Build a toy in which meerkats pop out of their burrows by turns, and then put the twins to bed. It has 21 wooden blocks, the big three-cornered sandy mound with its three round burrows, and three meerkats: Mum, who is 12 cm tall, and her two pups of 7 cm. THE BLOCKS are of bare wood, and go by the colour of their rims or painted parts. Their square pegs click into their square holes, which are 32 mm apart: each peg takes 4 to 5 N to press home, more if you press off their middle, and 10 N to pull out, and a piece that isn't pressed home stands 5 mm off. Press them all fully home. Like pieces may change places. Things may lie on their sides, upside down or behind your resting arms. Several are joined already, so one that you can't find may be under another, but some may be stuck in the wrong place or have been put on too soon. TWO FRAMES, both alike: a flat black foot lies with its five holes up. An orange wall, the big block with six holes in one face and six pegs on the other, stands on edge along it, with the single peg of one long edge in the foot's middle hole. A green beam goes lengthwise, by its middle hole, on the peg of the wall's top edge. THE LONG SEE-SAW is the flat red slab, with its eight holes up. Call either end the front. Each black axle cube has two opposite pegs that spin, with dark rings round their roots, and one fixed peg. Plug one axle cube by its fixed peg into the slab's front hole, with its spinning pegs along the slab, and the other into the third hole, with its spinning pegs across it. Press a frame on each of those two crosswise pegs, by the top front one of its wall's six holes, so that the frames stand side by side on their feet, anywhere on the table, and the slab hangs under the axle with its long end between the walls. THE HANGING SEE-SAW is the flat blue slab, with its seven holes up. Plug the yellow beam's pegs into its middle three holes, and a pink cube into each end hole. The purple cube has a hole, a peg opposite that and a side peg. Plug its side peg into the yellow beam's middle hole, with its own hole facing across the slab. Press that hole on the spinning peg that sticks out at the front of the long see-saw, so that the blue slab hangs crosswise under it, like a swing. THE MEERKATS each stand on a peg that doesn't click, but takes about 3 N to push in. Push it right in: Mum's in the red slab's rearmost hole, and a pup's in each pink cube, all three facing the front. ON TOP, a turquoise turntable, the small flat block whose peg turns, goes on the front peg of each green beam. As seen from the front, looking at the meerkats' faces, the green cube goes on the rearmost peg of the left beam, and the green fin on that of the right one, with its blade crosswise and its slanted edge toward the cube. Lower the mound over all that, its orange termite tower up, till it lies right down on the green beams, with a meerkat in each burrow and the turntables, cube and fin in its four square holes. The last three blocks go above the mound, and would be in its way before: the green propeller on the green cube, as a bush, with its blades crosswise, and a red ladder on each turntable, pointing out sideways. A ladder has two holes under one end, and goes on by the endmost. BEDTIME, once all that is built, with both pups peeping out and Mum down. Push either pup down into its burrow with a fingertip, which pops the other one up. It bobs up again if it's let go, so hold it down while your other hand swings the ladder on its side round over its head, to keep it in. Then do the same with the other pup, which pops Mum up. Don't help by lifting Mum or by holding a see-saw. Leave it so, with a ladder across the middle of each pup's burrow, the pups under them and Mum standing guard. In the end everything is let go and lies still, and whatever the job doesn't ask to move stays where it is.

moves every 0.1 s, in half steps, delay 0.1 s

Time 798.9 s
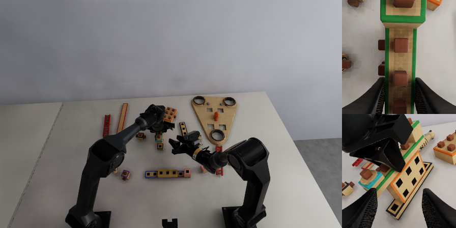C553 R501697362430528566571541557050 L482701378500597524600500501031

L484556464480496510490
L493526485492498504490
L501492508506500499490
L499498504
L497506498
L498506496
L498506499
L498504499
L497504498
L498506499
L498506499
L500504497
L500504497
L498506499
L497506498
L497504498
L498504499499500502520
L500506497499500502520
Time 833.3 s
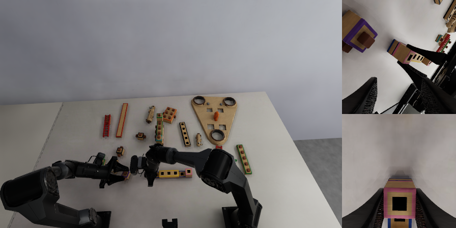C553 R472715325476597498497501600031 L446700320578561514547428551050

R503504500
R503504500
R503504500
R502504497498500499520
R502504497498500499520
R501504498498500499516
R493492503
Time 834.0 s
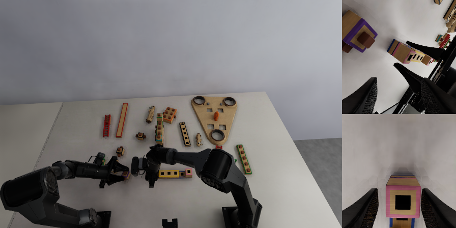C553 R473717324478598497496502600049 L446700320578561514547428551050

R489486505
R488484506
R488484506
R488484506
R488484506
R488484506
R488486506
R491488506
R494490505
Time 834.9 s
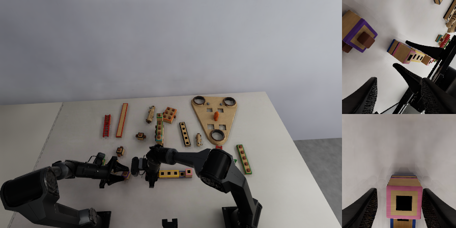C553 R473717324478598497496502600050 L446700320578561514547428551050

R495490504
R495490504
R495490504
R495490504
R495490504
R495492504
R496494502
R498494503
R499496502
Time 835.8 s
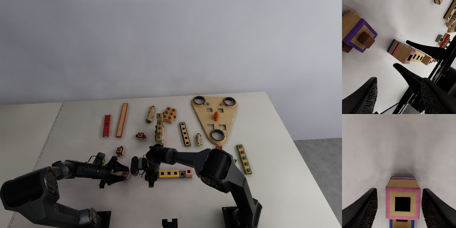C553 R473716324478597497496502600050 L446700320578561514547428551050

R499496502
R499496502
R499496502
R499496502
R499496502
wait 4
R500484503
R502468504500502503500
R509450504 L501504491498508503500
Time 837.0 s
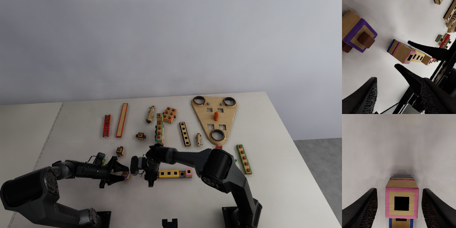C553 R472715324476597498496502600050 L446700320578561514547428551050

R514440505 L504508484496516509500
R522434514502504501500 L505512476495522514500
R527430524502508501500 L500514476494526518500
R531434529503508502500 L498514479496524519500
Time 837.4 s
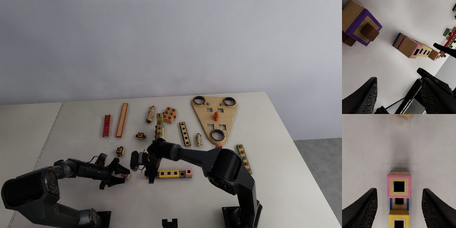C553 R474704326474597498498501600050 L447701317577564506553431549050

R533434536503510502500 L496512482499524522500
R538436540506512502500 L493510485502524521500
R541434542506512502500 L492510487502526521500
R531456529504508501500 L492506494503518517500
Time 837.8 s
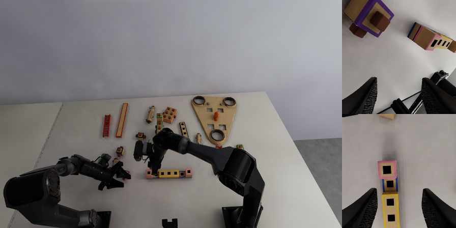C553 R479692331471596501505500600050 L447704313570571493566439543050

R533456529504510501500 L491506496504518518500
R538452530504510501500 L488506496505520521500
R544444534506512502500 L486506495506522522500
R545442533506512502500 L482506497507528527500
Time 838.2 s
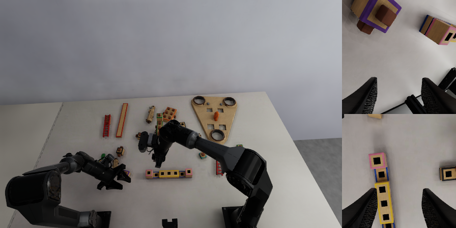C553 R484684336470595505511498599050 L446705311563577485576445536050

R547446531506512502500 L480508500511532533500
R532466521503508500500 L478506506514532535500
R516486512 L477504511516532536500
R506500505 L476500520519530536500
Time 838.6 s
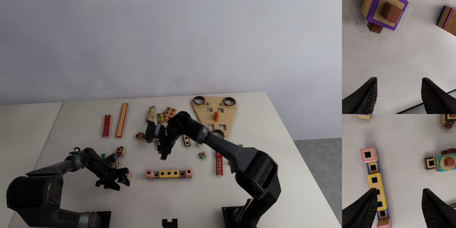C553 R490675340468594509517497598050 L444707309546586477588458520050

R505504504 L479498526522530535500
R505504504 L480494535525530533500
R505504504 L484490540528530533500
R505504504 L491484547532528531500
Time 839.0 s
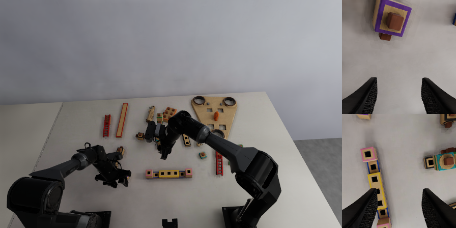C553 R490675340468594509517497598050 L441708310528593477596472502050

R505504504 L494478553535528527500
R503504502 L500476554535526523500
R502504501 L504476552533522519500
L507478549529518514500
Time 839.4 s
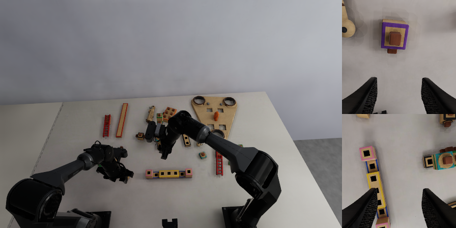C553 R490675340469594509517496598050 L440706316507599488598490481050

L505488538521510508500
L506498529516506504500
L505504523513504502500
L505508521512502501500
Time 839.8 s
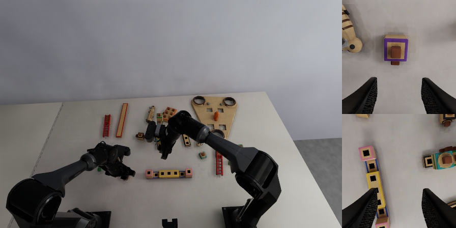C553 R490675340469595509517496598050 L441705320502600496597497475050

L502514514509502501500
L502514511506502502500
L501508508
L501504508
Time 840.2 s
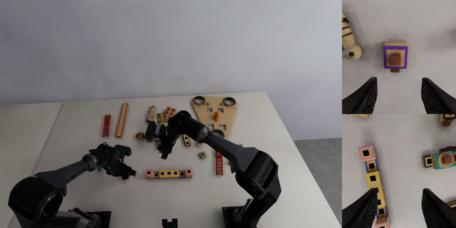C553 R491675340469595510517496598050 L441707321502600499597498474050

L500500507
L500500507
L500500507
L500500507
L500500507
L500500507
L501500506
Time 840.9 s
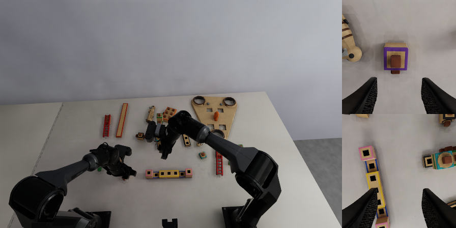C553 R491675340469595510517496598050 L441708322502600500597498474050

hold
hold
hold
L496508502
L495518504
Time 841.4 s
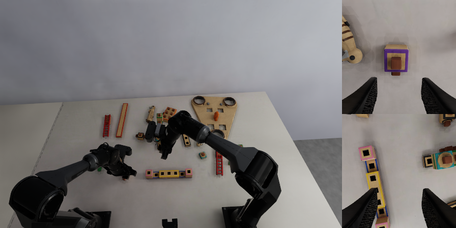C553 R491675340469595509517496598050 L441708322501600501596499474050

L493532503499500502500
L495540504
L496528502
L498526503
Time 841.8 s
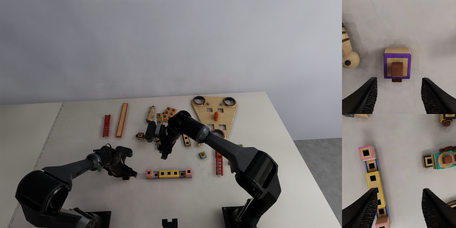C553 R491675340469595509517496598050 L441713322501600500597499474050

L498526503
L496528502
L497520500
L499516502
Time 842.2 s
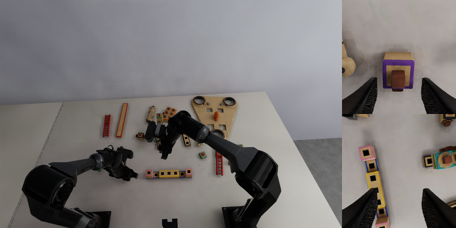C553 R491675340469595509517496598050 L441717322500600500597500474050

L499516502
L499518502
L498512499
L498512499
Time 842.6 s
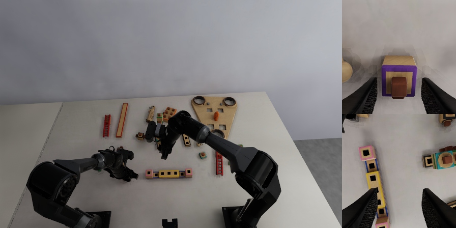C553 R491675340469595509517496598050 L441719322500600500597500474050

L498512499
L500510500
L500506500
L498502499
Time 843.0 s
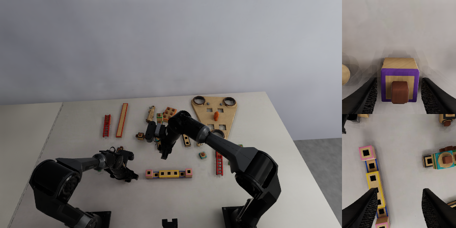C553 R491675340469595509517496598050 L440721322500600500597500474050

hold
hold
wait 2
L500500500500502500460
L499500502500500500460
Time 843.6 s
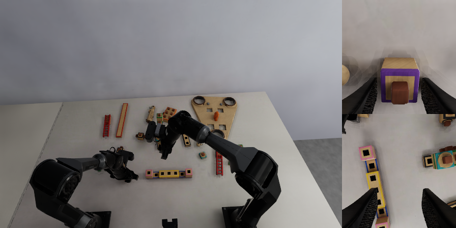C553 R491675340469595509517496598050 L440722322500600500596500473042

L499500502500500500466
L499500502500500500471
L500500500500500500471
L500500500500500500471
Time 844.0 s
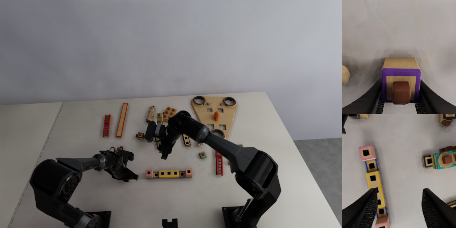C553 R491675340469595509517496598050 L440722322500600500596500473031

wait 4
R496498502498508503500 L500490500
R490496503495516506500 L500482500
R482492504489526512500 L499458502
R474488506487532515500 L498436506501498498490
R468482507484534518500 L490420520508492496490
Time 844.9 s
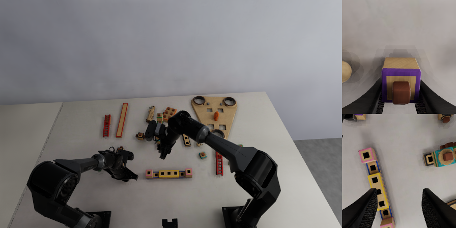C553 R490675340469595509524499597050 L440720322500600500596500473031

R469478509484536518500 L483416530513486495490
R474480509488530516500 L483430530513488495490
R476482510488528516500 L478430531516484494490
R476482510488528516500 L470426535519482494490
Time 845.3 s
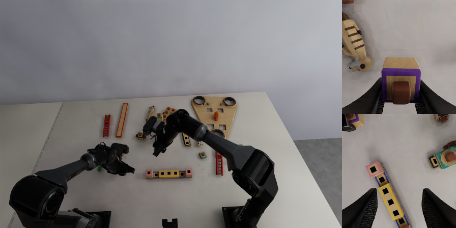C553 R486674340464593507542509591050 L438709325503600505598499478031

R475480511488526516500 L468426534519482494490
R473480510488528516500 L465424532521482495490
R473478510487528515500 L460420528521480495490
R476480510487528515500 L461422524520480497490
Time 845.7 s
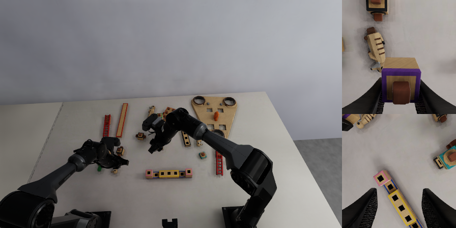C553 R483673340460591506555519582050 L433698331505598517599497490031

R476478510486528517500 L459420520521480498490
R474478509486530517500 L456418517524480498490
R476478510487526515500 L462430512521482498490
R473476510486530517500 L465436507518484498490
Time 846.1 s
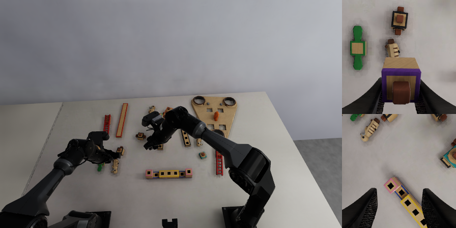C553 R480671341456589504565529570050 L426687334504596528600496500031

R470476511482532519500 L466438503516486499490
R469474512479536519500 L476452502513490499490
R468472514476538520500 L488468503507494500490
R469470512476538520500 L496480502
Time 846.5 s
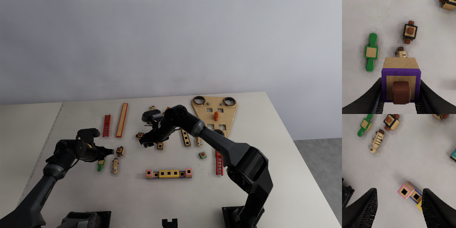C553 R476669341450587503574540554050 L421680334502594534600495508031

R467470511476538520500 L497484500
R467470511474538519500 L497484500
R469470512474538519500 L499484502
R469468512473536520500 L496488512511506505490
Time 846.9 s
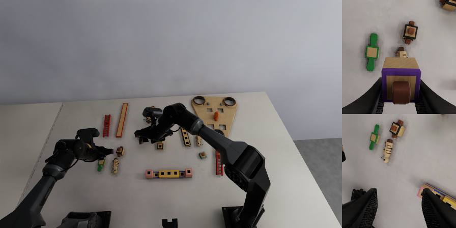C553 R472666342445584502579551534050 L421680334502594534600495508031

R470468511473536520500 L494492523517510510490
R470466511472536519500 L493494537526518516490
R470466511472536519500 L496498544530526519490
R472466512472534519500 L501496547535530520490
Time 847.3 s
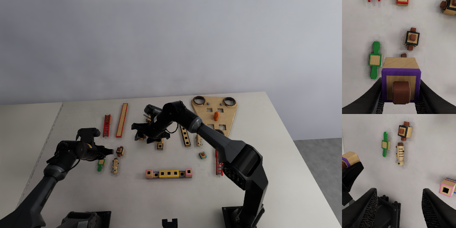C553 R468663342440580500579560509050 L420680336500592539600498504031

R472468512472532519500 L505494548536532521490
R476470512477528515500 L511492547538534522490
R480472510481524513500 L515488545538536522490
R486478509487514511500 L530484541536538518490
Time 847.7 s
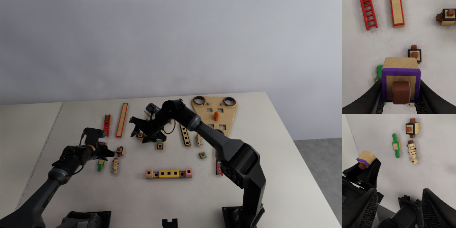C553 R464660343434575499574565483050 L421682344498583555598512485031

R491482509494508508500 L542482538537538514490
R493484510500504507500 L563480533537540507490
R494486508501502506500 L575478529538540502490
R495486506501502506500 L587476523537538497490
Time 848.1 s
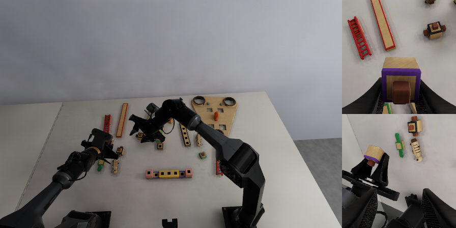C553 R463659343433574499572565477050 L428682349506572569591524467031

R495486506 L592474519533534492490
R495486506 L571478514526524491490
R497488508 L570476509527520490490
R497488508 L575474505531520488490
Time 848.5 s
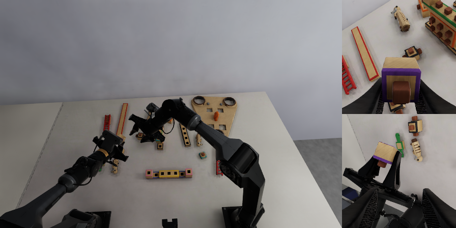C553 R463659343433574499572565477050 L439680351520561577585528455031

R495488506 L566476503527516490490
R495486506 L558472502532510493490
R495488506 L550470499535506496490
R495488506 L537472500533504499490
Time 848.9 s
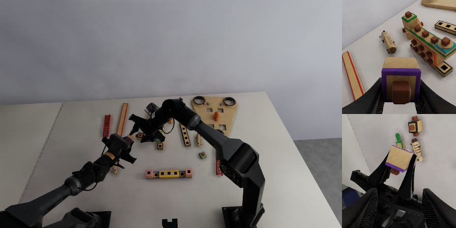C553 R463659343433574499572565476050 L452677351532547582581532450031

R495488506 L520472497535498506490
R496488505 L509472491539492511490
R495488506 L493476490537488517490
R495486506 L480480493530484517490
